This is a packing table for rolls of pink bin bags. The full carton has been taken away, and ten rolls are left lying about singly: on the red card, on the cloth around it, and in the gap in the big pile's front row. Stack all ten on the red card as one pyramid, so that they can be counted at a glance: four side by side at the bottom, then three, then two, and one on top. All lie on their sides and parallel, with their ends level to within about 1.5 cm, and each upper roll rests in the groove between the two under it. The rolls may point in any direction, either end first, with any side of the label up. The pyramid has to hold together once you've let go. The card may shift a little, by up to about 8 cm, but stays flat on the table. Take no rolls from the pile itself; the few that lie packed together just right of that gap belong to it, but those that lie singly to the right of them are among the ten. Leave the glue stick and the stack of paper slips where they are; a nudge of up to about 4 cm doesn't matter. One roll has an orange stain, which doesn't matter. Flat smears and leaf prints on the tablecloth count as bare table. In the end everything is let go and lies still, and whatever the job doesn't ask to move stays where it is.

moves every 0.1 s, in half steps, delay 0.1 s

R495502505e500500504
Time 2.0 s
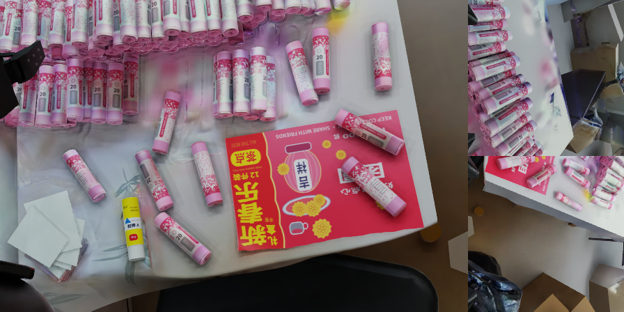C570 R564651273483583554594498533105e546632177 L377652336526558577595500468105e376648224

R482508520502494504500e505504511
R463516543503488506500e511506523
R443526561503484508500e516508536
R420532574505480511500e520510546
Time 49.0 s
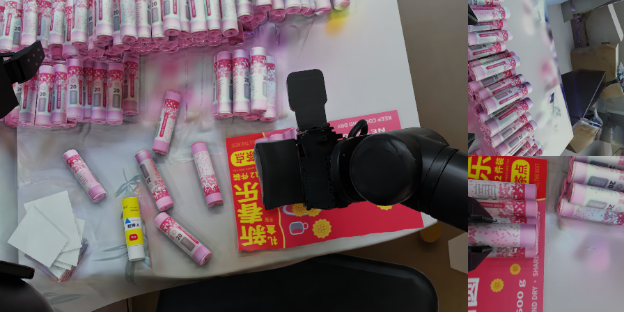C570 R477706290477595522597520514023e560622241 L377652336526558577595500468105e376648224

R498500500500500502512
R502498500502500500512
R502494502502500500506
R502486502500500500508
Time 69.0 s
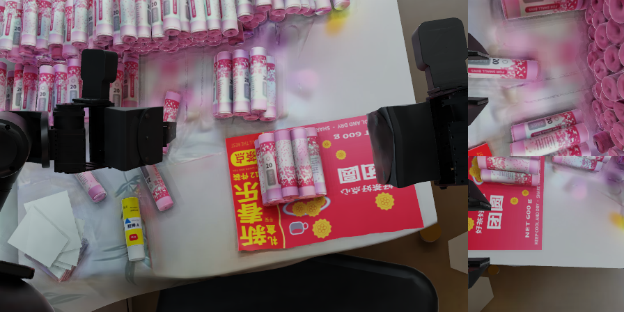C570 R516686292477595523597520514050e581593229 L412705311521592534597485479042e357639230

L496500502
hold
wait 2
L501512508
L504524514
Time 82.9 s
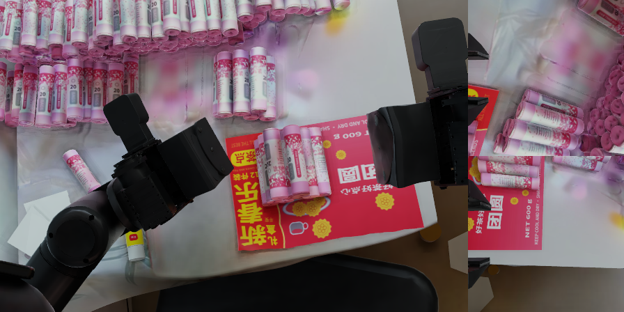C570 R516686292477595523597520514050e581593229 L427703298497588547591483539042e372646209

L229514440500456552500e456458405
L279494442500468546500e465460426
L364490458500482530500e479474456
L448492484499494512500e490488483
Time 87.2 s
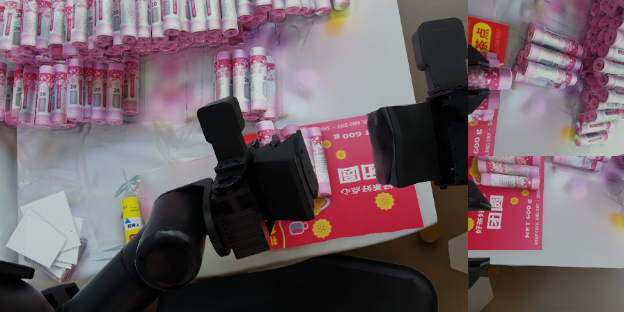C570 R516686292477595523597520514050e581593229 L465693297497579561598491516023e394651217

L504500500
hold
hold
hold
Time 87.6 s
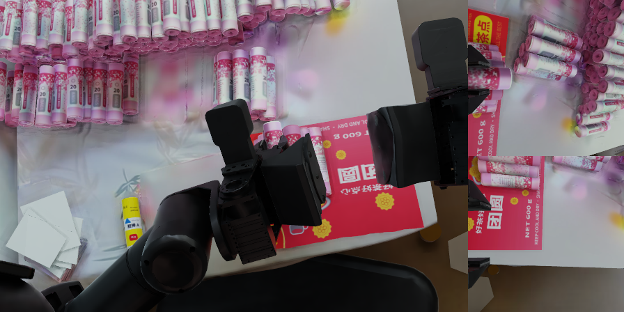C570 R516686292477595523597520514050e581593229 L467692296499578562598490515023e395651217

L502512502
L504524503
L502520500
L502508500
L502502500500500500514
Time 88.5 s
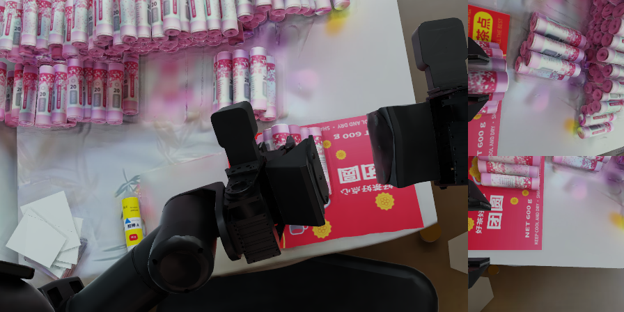C570 R516686292477595523597520514050e581593229 L467695296498578562599491515036e394651219

L498472498498500500505
L494464503500498500531
L494460501502500498529
L498474500502500498519
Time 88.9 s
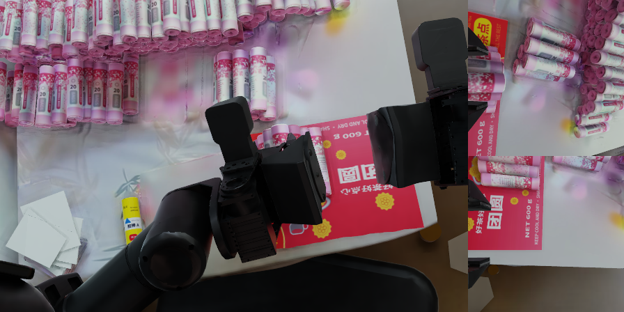C570 R516686292477595523597520514050e581593229 L467690296498579562599491515058e394651220

L500492500500500500505
hold
hold
hold
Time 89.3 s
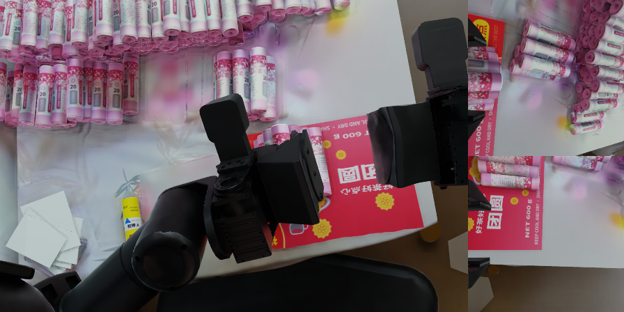C570 R516686292477595523597520514050e581593229 L466688296498578562599491515070e393651220

L499498506502500498500e498500502
L497488527508502497500e496500502
L493474555517506494500e494500503
L489462576523510493500e490500503
L478456585528512495500e488500503
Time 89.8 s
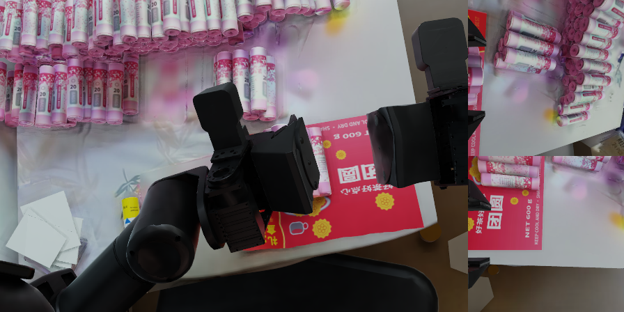C570 R516686292477595523597520514050e581593229 L466684304504572569599486509070e392651221

L471450590530514494500e486498504
L462448587528516499500e484498504
L455452580526516501500e486498504
L452456570523514503500e486498502
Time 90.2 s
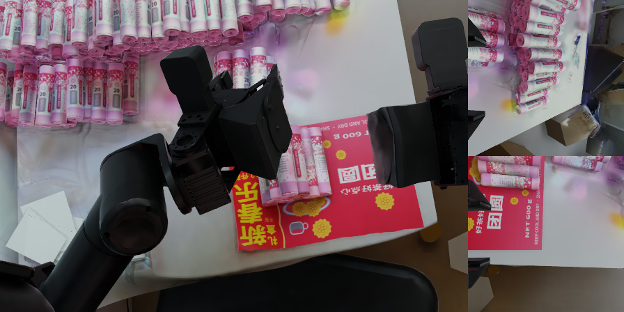C570 R516686292477595523597520514050e581593229 L461674322515556581598483493070e390651221

L450466556517512506500e488498503
L455472544513510507500e488498501
L461480531509506505500e490498501
L476488517504504503500e494500499
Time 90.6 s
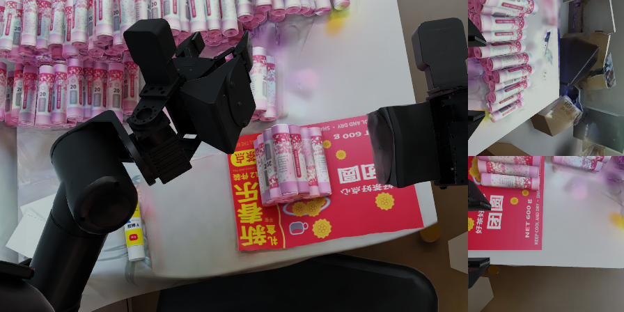C570 R516686292477595523597520514050e581593229 L453667333521547586598488482070e388651222

L491496507e498500498
hold
hold
hold
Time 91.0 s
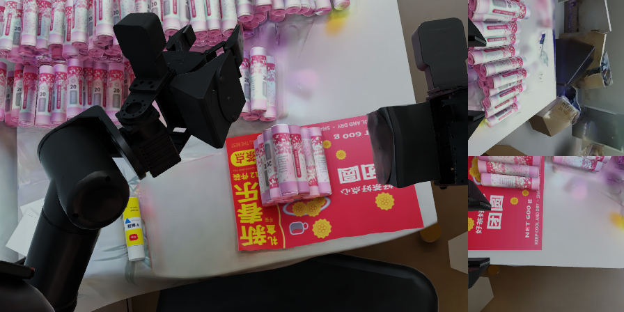C570 R516686292477595523597520514050e581593229 L451666335522546586598490481070e387651222

hold
hold
hold
hold
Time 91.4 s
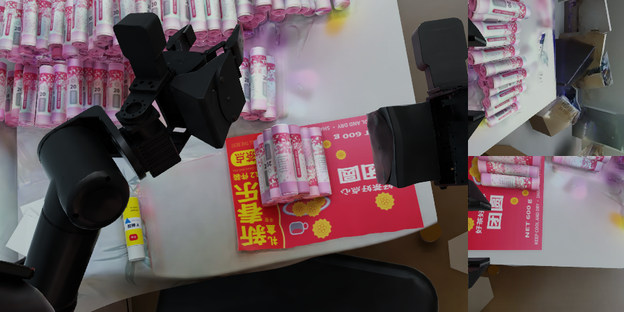C570 R516686292477595523597520514050e581593229 L451666335522546586598490481070e387651222

hold
hold
hold
hold
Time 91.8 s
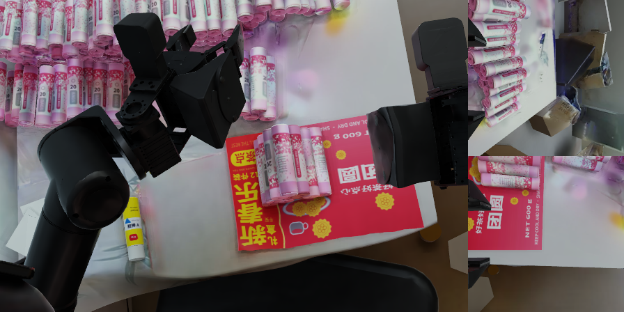C570 R516686292477595523597520514050e581593229 L451666335522546586598490481070e387651222

hold
hold
hold
hold
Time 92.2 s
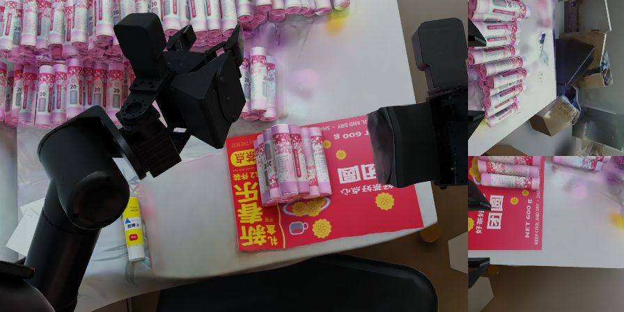C570 R516686292477595523597520514050e581593229 L451666335522546586598490481070e387651222

done
